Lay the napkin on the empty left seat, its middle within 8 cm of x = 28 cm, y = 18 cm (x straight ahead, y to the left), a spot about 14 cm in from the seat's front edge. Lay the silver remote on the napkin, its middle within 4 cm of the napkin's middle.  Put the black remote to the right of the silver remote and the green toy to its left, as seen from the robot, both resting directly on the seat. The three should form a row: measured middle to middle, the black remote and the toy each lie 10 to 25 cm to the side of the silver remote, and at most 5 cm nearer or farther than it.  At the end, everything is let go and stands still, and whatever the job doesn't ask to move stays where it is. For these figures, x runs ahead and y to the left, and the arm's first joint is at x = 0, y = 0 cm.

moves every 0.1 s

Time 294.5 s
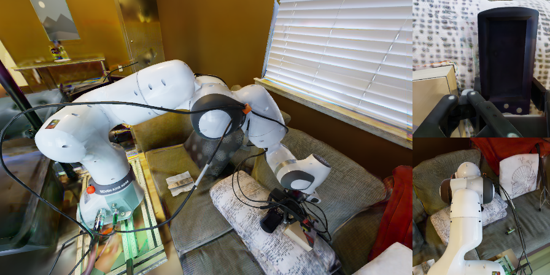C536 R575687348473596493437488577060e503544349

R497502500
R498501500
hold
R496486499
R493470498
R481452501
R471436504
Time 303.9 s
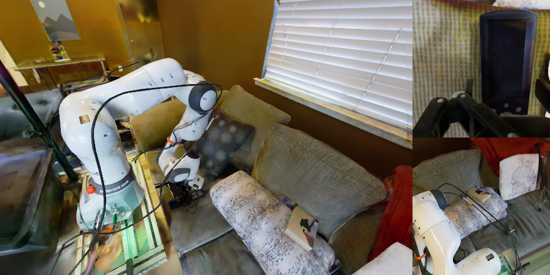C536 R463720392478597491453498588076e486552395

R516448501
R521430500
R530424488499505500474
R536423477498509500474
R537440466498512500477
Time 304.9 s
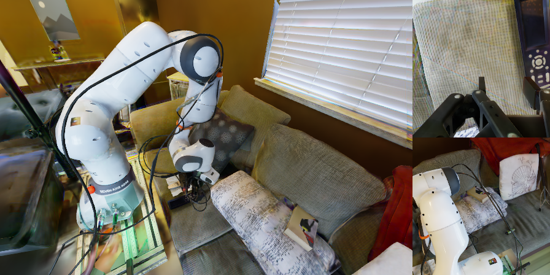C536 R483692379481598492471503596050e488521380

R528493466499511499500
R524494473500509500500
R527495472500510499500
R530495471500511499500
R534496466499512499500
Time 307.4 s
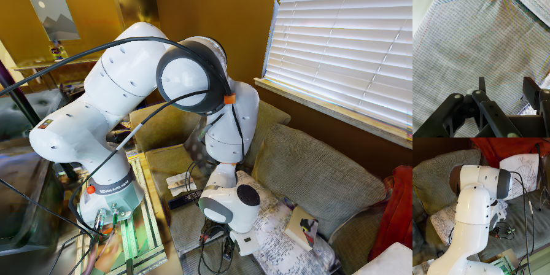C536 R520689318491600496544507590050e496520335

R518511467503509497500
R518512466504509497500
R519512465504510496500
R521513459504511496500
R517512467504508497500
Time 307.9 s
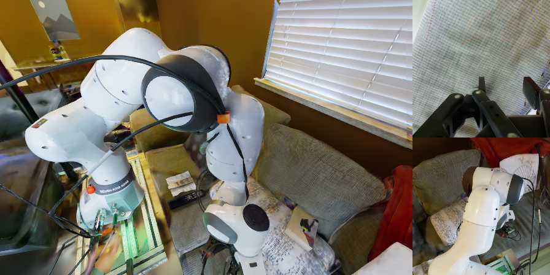C536 R526691302495600499559504581050e495523324

R518512465504508497500
R519513463504509496500
R521513460504510495500
R518512466504508496500
R516512469504507496500
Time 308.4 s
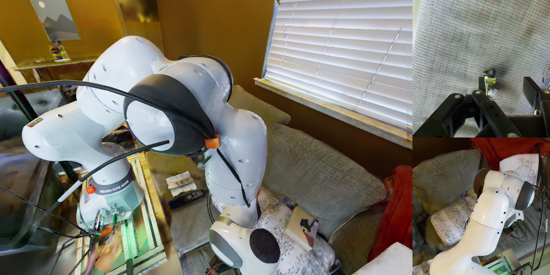C536 R531692289499600501569500572050e493526314

R514512473503506497500
R514511476503506497500
R512511479503505497500
R511510482503504497500
R510509485503503498500
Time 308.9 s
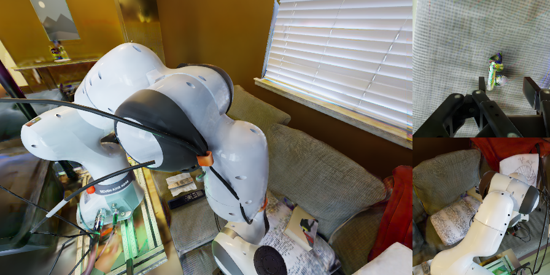C536 R533693283501600501575498566050e492528310

R509509486503502498500
R508508487503502498500
R508508487503502498500
R507508487503502498500
R506508489502502498500
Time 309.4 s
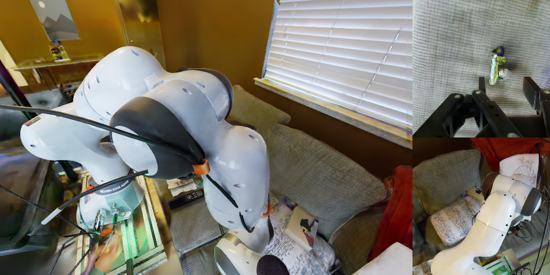C536 R535694279503600502577497563050e491530308

R505508492
R505507495
R504507496
R504506496
R503506496
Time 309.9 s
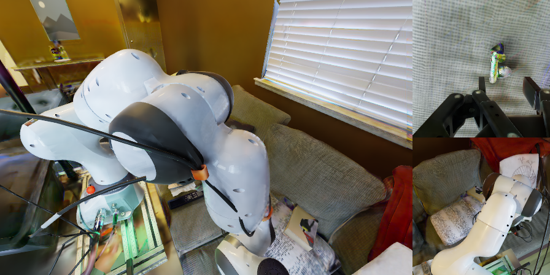C536 R536695278504600503578496562050e491531307

R502504496
R501503498
hold
hold
hold
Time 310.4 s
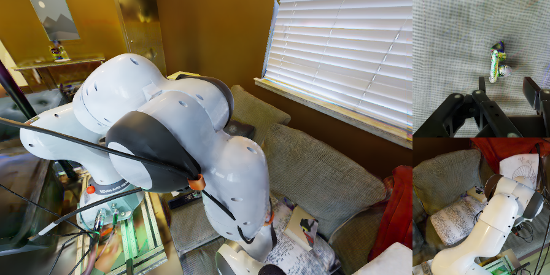C536 R536696277504600504578494563050e490533305

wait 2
R499498500
R499498500
R499498500
R499498500
R499498500
R500511499
R501523498
R503538497
R504548495
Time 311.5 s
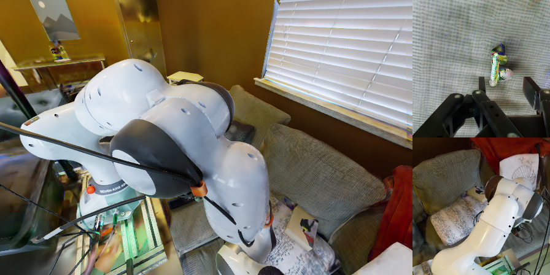C536 R536700277504600504578494563050e491536305

R506550494
R506539494
R507534494
R507528494
R507526495
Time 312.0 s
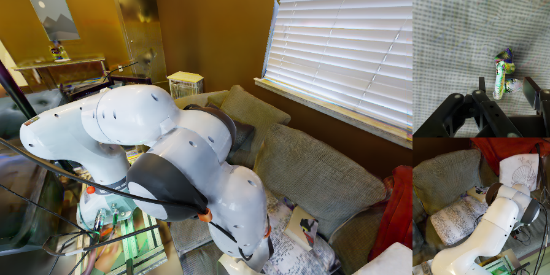C536 R537712277503600505578495563050e492547304

R506524496
R505521496
R504519497
R504517497
R504516498
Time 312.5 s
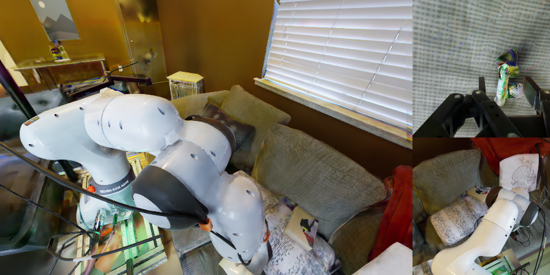C536 R537718277503600505578494562050e493553304

R503516498
R503514498
R503511498
R503509498
R503507498
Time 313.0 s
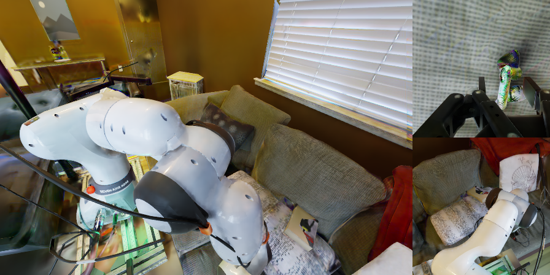C536 R538720276504600504578494562050e493556304

R502506499
R502505499
R501505499
R501505499
R501504499
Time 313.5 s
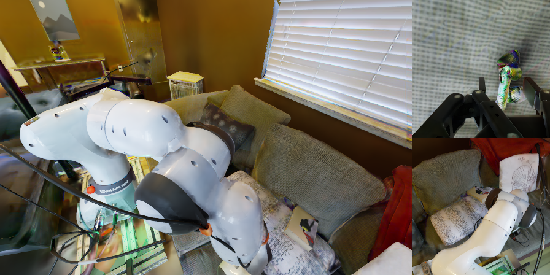C536 R538721276504600504578494563050e493557304

R501502499
hold
R500499498
R500499498
R499499498
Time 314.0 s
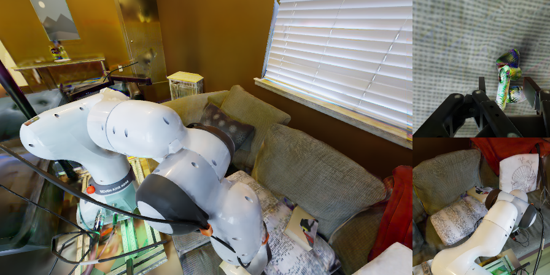C536 R538722276504600504578494563050e493558304

R499499499
R498499499
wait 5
R499500501500500501460
R499500501500500501460
R499500501500500501460
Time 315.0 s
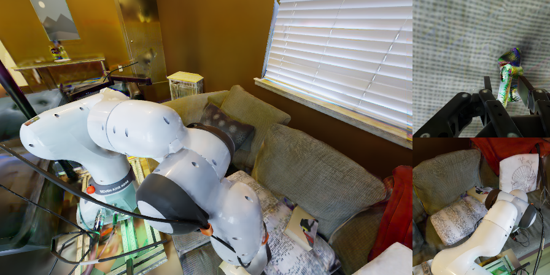C536 R538722276504600503577495563033e493558304

R499500501501500500462
R498500501501500500471
R497501500501501501481
R496501501501501501486
R496501501501501501486
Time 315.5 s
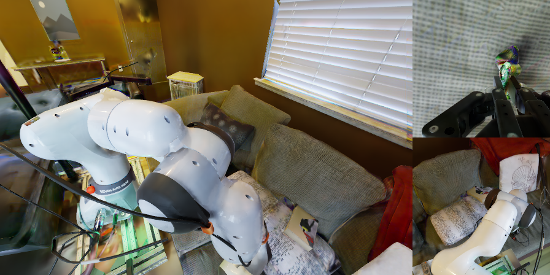C536 R539721276504600503577495564013e493558304

R496501501501500501486
R496501501
R496501501
R497501501
R497501501
R496485503
R495470506
R494447512
R498426517500499500490
R496418531500495500490
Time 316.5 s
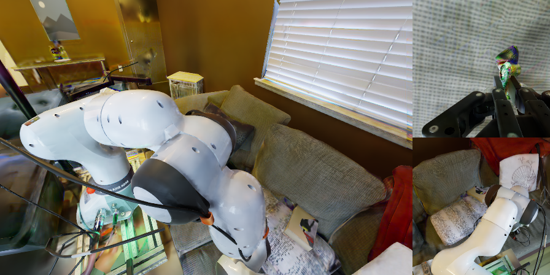C536 R536715277502600504577496564013e493551304

R497433529500495500490
R491438541500492501490
R487453545499489501490
R485462548499487501490
R486469548498486501490
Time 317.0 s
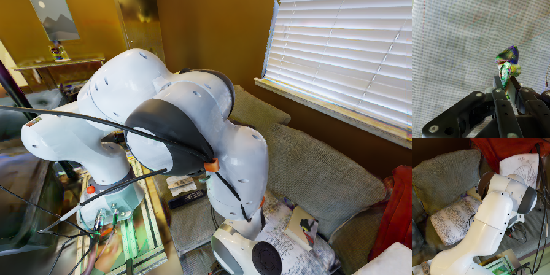C536 R530698292497600506570498571013e493531312

R492475535498488499490
R493478533498488499490
R493480533498486499490
R492480537497485499490
R497482530497487498490
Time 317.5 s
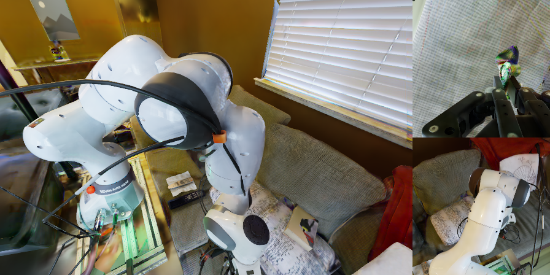C536 R523695305492600506562500579013e494525319

R497482531497486498490
R496482532498485499490
R494481536498484499490
R498482527498487498490
R497482529497487498490
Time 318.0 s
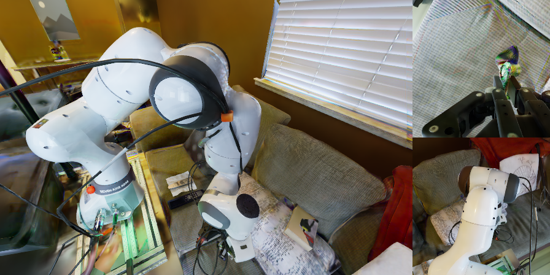C536 R516693321488599504549502587013e496522329

R496483531498486498490
R494483536498485498490
R498484528498488497490
R497484530498488497490
R496485533499488497490
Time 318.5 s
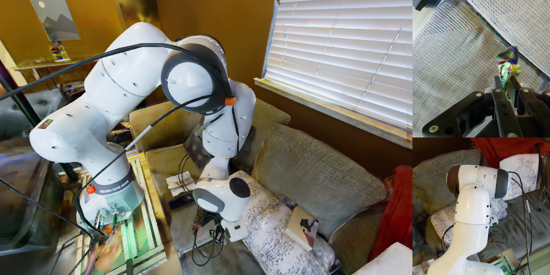C536 R510691333484599502537504593013e496520338

R494485538499487497490
R499486531499489496490
R498486535499489496490
R497486538500490496490
R495486543500490496490
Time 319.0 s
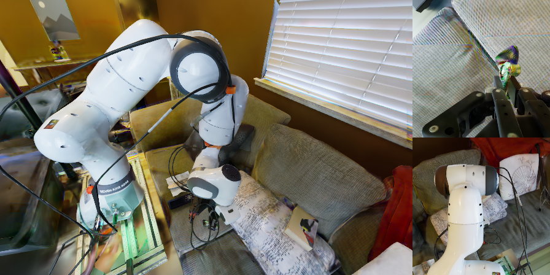C536 R503690345482598500524505597013e496518348

R499487536500492496490
R498488537500492496490
R497488539501492496490
R494488544501491496490
R498488537501493495490
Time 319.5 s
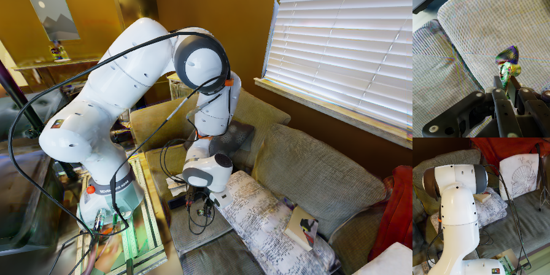C536 R496689358481598499513504599013e494518357

R497489538501494495490
R495489540501493495490
R492489545501493495490
R497489537501494495490
R496490539501494495490
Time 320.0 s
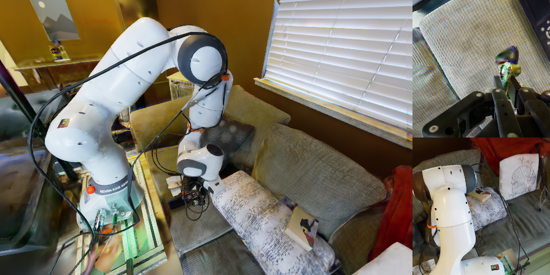C536 R490689369480598498504503600013e492517366

R495490541501494495490
R492491545502494495490
R496491538502495494490
R494492540502495494490
R492493541502495494490
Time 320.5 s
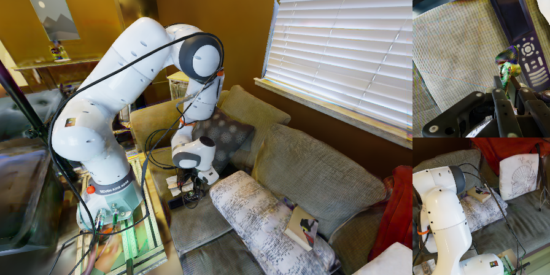C536 R483688382481598498496502600013e488517376

R490493546502494495490
R494494539502495495490
R493495540502495495490
R493495543502495495490
R490496548502495495490
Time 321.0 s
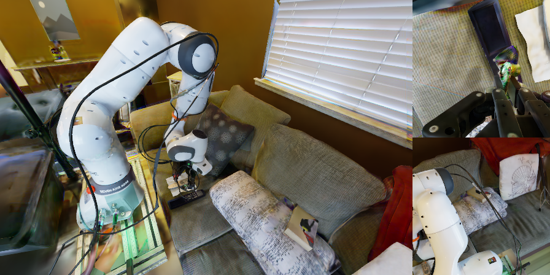C536 R476688393481598497489501599013e484517384

R495496542502496495490
R494497545503496495490
R492497548503495495490
R490498552504494495490
R493498545503496495490
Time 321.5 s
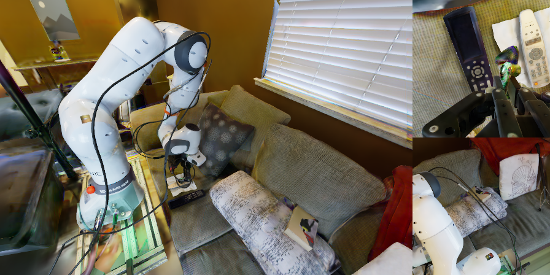C536 R468688407483599497480500598013e476517394

R491499547503496496490
R489499548503495496490
R486500553504494497490
R489500546503496498490
R487501547503496498490
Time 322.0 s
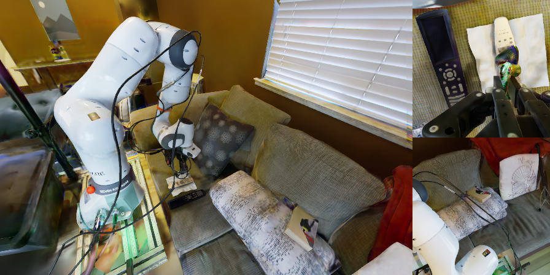C536 R462687418485599497473499596013e468517401

R486501549503496498490
R483501553503495498490
R487502545503496498490
R486503546503496497490
R486504547503495497490
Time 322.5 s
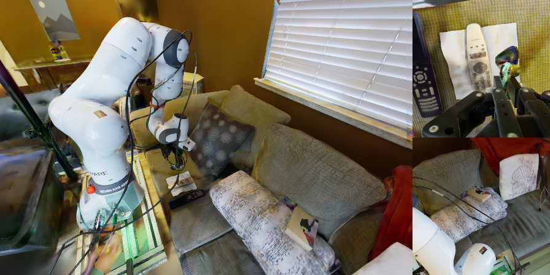C536 R454687432486599498466497594013e459518408

R484505552503495498490
R488505545502496498490
R487510545503496498490
R486516545503496498490
R483522548503496498490
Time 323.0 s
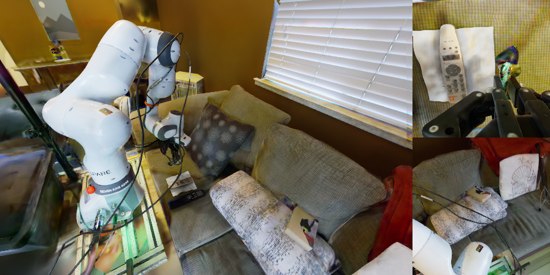C536 R448689443486599498460496591013e451520413

R487520541503497498490
R488527537503497498490
R489534534502498498490
R489539533502498498490
R492535530503499498490
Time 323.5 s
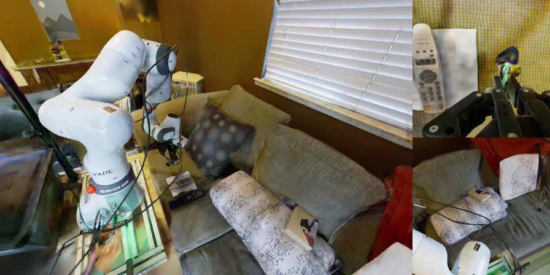C536 R442698451487599497455496589013e446529419

R493534527503500498490
R496530523503500498490
R498527522503500498490
R499523521503500498490
R499520521504500498490
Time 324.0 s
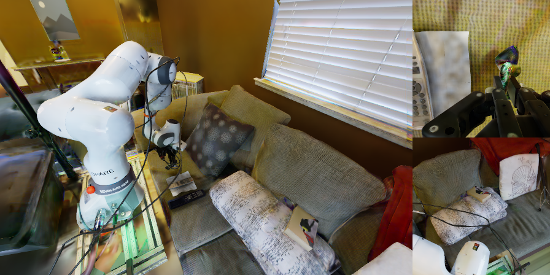C536 R439709453486599497455497589013e444540422

R499516520504500498490
R499513520504500498490
R499512520504500497490
R499511520504500497490
R499511519504500497490
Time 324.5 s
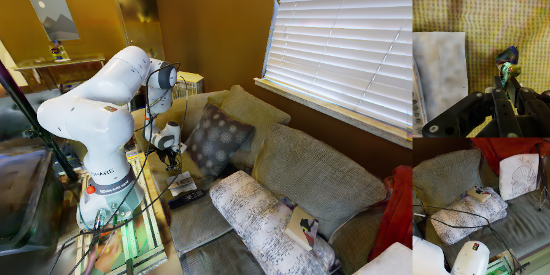C536 R439714454486599497455497589013e444545423

R500509519504500497490
R501506518504500497490
R502503518504501497490
R502501518504501497490
R502501517504500497490
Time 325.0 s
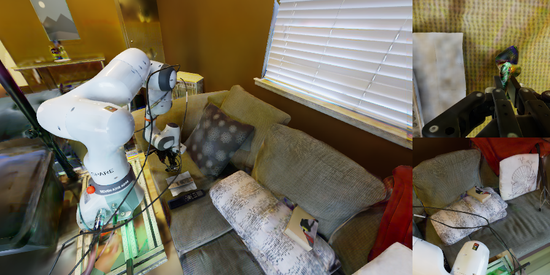C536 R438716454486599497455496589013e443547423

R502501517504500497490
R501501514503500498490
R501501509
R501501504
hold
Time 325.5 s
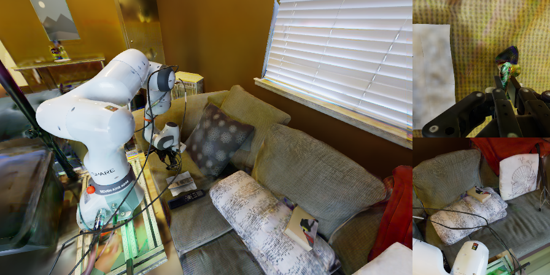C536 R438716458488599500455495589013e442547424

hold
hold
hold
hold
hold
R500499500500500500537
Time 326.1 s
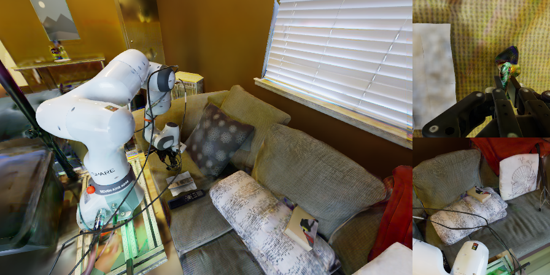C536 R439716458488599500455495589013e442548424

R500499500500500500537
R499499500500500500536
R499499500500500500527
R499499500500500500519
R499499500500499500510
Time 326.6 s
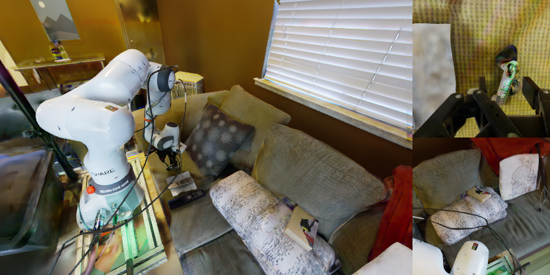C536 R439716458488599500455495589049e442548424

hold
hold
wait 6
R503488499
R506478497
R509461495
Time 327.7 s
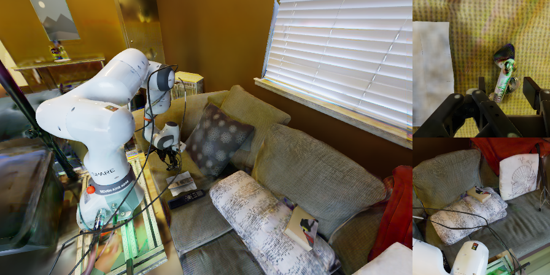C536 R439714459489599500454495589050e441545424

R512446491
R513436488
R513430484
R513427481498501502500
R512427479497501503500
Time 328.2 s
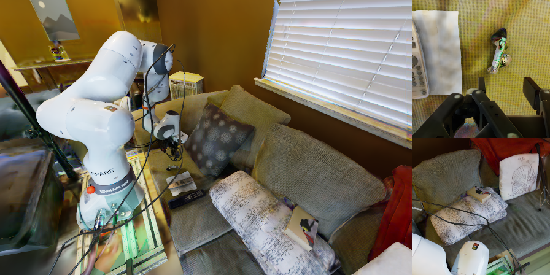C536 R445695459491600502455494589050e442528420

R508446481497500503500
R503465483497500503500
R499482485498500502500
R498493487
R498497489
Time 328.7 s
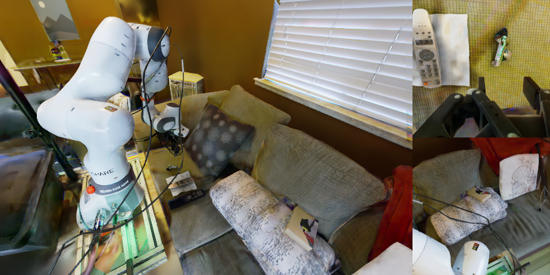C536 R446684456490599501455494589050e442517415

R499497492
R500497495
R500496498
R499496500
R498497501
